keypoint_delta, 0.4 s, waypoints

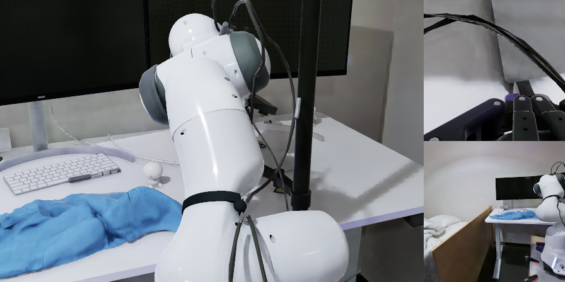R 59 555 1274, 1 100 0, 32 0 -95, 0. Camera 567, 0 36 93, 100 0 0

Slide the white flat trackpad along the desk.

R526494497491498524491502515
